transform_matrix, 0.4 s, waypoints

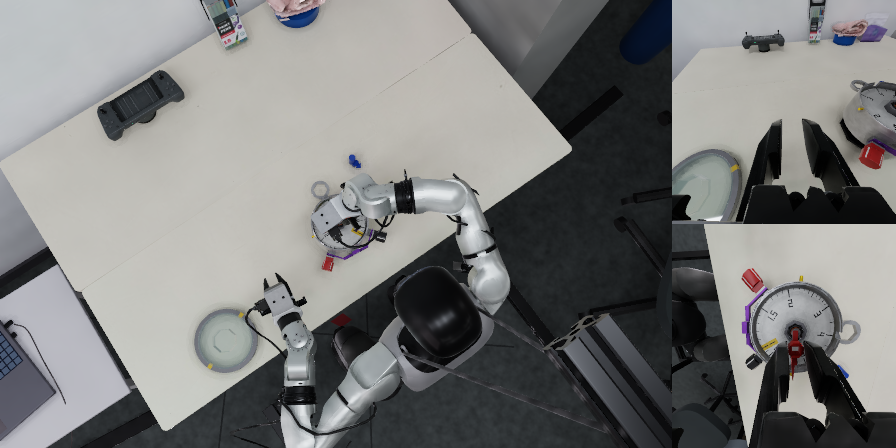R 301 5 139, 0 25 -97, 100 -2 -1, 16. L 272 209 136, 90 -14 -42, -15 -99 0, 20. Camera 76 163 1440, 17 -10 -98, -56 -83 -1
right matrix: 0.024 1.000 -0.003 0.301 0.968 -0.022 0.252 0.005 0.251 -0.009 -0.968 0.139; gripper: 0.016
left matrix: 0.417 -0.155 0.896 0.272 -0.062 -0.988 -0.142 0.209 0.907 0.004 -0.421 0.136; gripper: 0.020

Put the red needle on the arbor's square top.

right matrix: 0.056 0.998 0.014 0.306 0.959 -0.058 0.277 0.012 0.278 -0.002 -0.961 0.132; gripper: 0.000
left matrix: 0.419 -0.155 0.895 0.272 -0.061 -0.988 -0.143 0.209 0.906 0.005 -0.423 0.136
